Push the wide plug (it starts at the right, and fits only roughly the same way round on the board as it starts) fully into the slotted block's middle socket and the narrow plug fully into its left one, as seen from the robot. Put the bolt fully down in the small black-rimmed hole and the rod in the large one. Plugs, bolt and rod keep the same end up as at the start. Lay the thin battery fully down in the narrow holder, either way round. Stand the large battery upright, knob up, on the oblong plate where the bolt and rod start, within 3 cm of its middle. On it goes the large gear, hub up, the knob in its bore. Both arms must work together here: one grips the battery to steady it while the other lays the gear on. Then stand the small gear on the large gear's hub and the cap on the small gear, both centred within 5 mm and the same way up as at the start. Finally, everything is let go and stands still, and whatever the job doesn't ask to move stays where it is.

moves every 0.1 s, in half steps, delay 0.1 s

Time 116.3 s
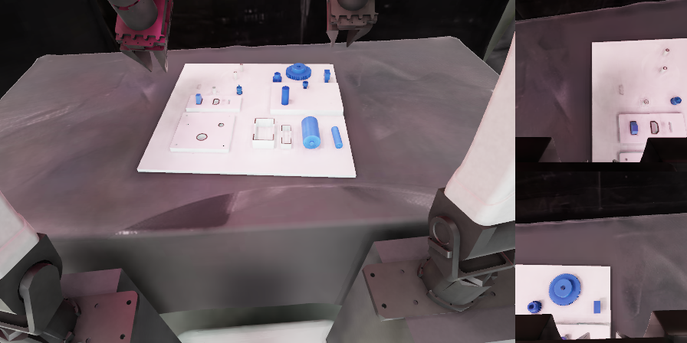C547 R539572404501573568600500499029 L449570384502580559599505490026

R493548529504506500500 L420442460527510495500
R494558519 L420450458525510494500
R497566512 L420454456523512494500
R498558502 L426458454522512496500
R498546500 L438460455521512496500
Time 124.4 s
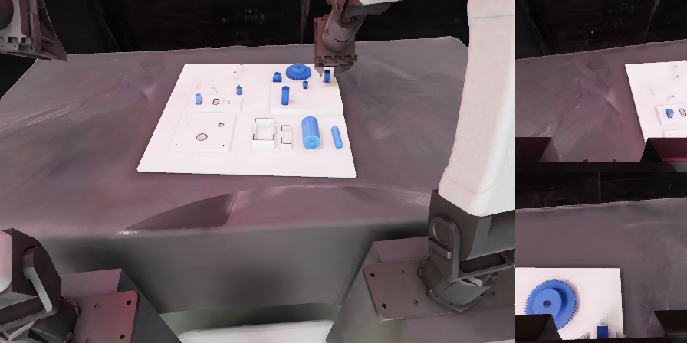C547 R538594412502572569600500498029 L417556368514559580599499483026

R502500502502500500472
R502500502502500500485
R502500500500500500492
R500500500500500500492
R500500500500500500492
R500474498
R500448498502500500492
R500402498504500500492
R500358496508500501492
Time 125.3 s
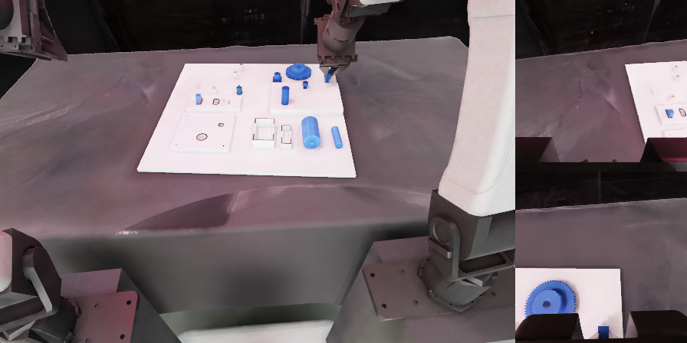C547 R538593412502573569600500498009 L417556368514559580599499483026

R473332489510500501492
R473356489512500501492
R454376475506502501492
R436430457
R425460448490506497492
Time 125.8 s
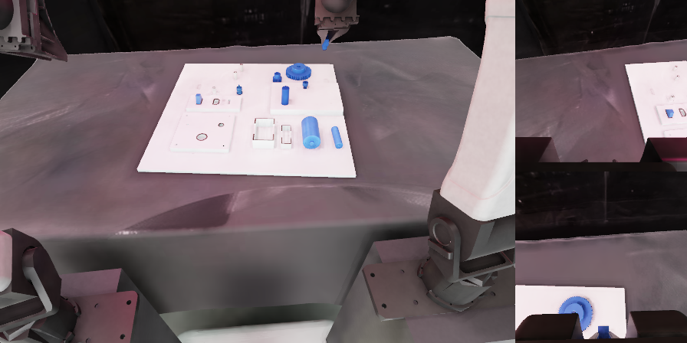C547 R531573412499569572600501500009 L417556368514559580599499483026

R419470446492508495492
R450468461494510495492
R455470469496514496492
R451476471496514496492
R439486468494514495492
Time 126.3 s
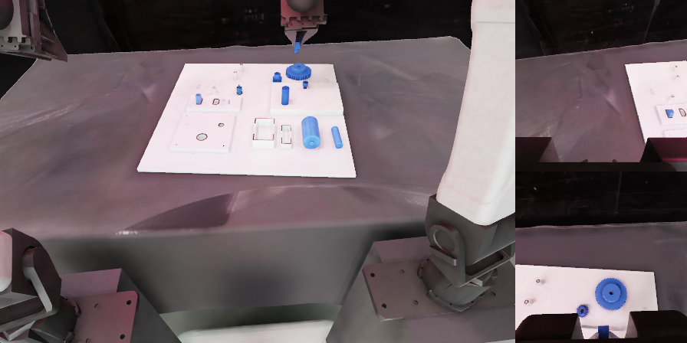C547 R517571406499572570600499502009 L417556368514559580599499483026

R447494470494510495492
R445498466492510495492
R447496466493514493492
R437492467495514493492
R451490471497512494492
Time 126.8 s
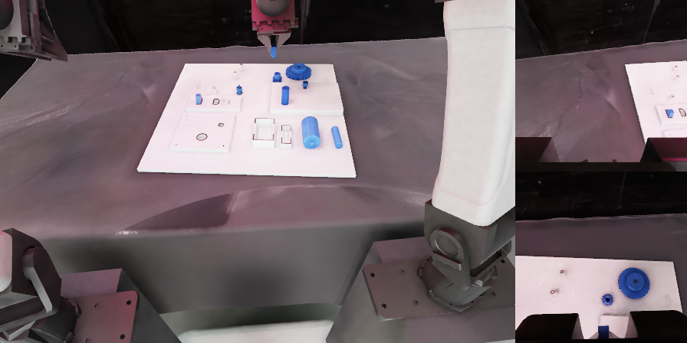C547 R504572401502573568600498500009 L417556368514559580599499483026

R449492465495510493492
R449494467495512493492
R437492467495514493492
R455492469497512494492
R452496463495510493492
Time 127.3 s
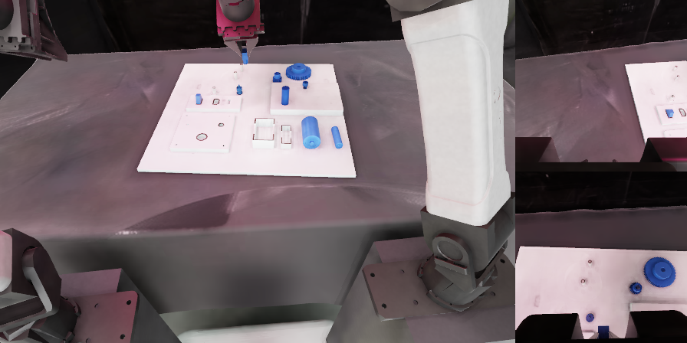C547 R487573396503575566600497499009 L417556368514559580599499483026

R454498461493510491492
R441498466495512491492
R449516467497510492492
R467530466497508492492
R489532475497510492492
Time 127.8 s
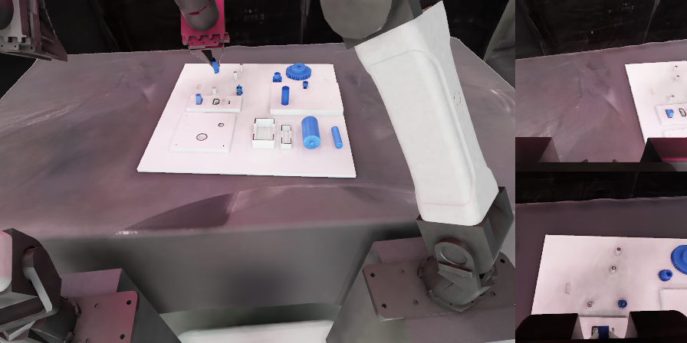C547 R476576392505577564600495498009 L417556368514559580599499483026

R501530490499510494492
R509526495501510494492
R510522497501508494492
R508524499502506496492
R504516500502506498492
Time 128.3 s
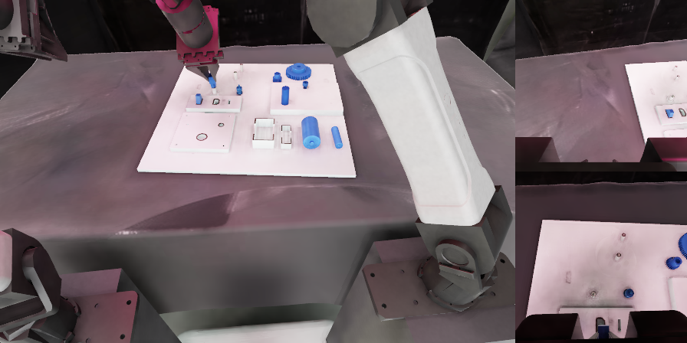C547 R474582390508578562600493497009 L417556368514559580599499483026

R502514502504506498492
R498506504506504501492
R498506504506504501492
R500508504504504498492
R497502506506504501492
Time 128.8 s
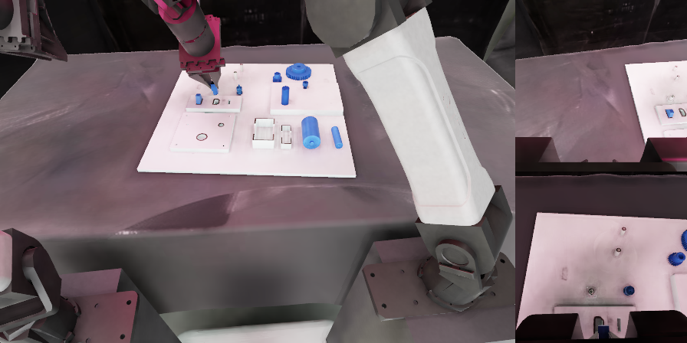C547 R475586389509579561600491497009 L417556368514559580599499483026

R497504506506504501492
R498508504506504501492
R500508502504504498492
R500504504504504498492
R498500504504504500492
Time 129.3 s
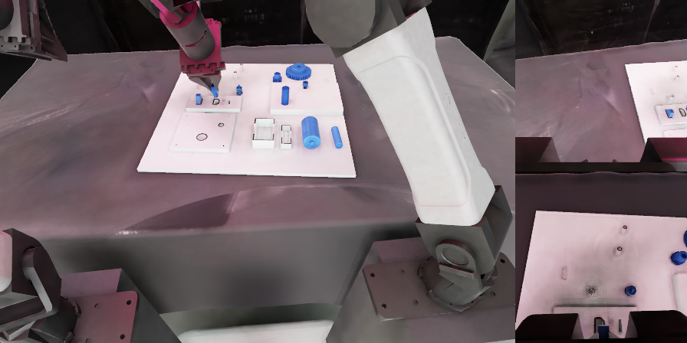C547 R475587389508578561600492497009 L417556368514559580599499483026

R498500504504504500492
R498498504504504500492
R498500504504504498492
R500500504504504498492
R498498504504504498492
R500496504506504501492
R498496504506504501492
R500496504506504501492
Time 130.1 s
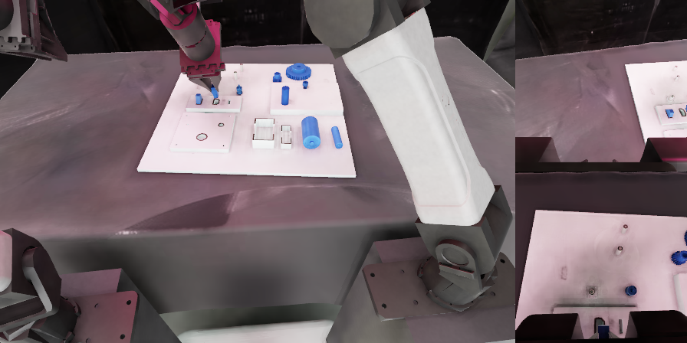C547 R475588389508579561600492497009 L417556368514559580599499483026

R500494504504504500492
R500494502504504498492
R500494502504504498492
R500500502504506498492
R500506502504506498492
R500506502504506498492
R500508502504506498492
R500510502504506498492
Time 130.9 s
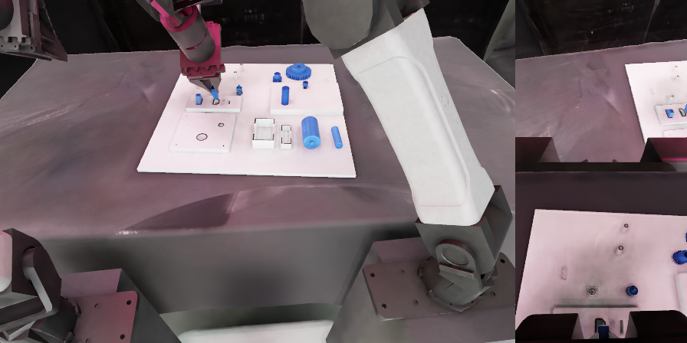C547 R475588389509579561600492497009 L417556368514559580599499483026

R500512502504506498492
R502514502504506498492
R502514502504506498492
R500514502504506498492
R500512504506506501492
